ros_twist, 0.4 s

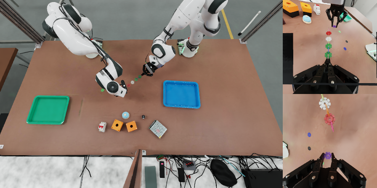R 468 -218 98, -29 -18 -94, 86 38 -34, 30. L 323 27 110, 16 -66 -73, -70 -60 39, 2. Camera 848 29 1043, -34 -1 -94, 0 100 -1

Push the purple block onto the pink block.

right_twist: {linear: {x: 0.016, y: 0.080, z: 0.011}, angular: {x: 0.01, y: 0.09, z: 0.33}}
right_gripper: {position: 0.000}
left_twist: {linear: {x: 0.000, y: 0.000, z: 0.000}, angular: {x: 0.00, y: 0.00, z: 0.00}}
left_gripper: {position: 0.000}
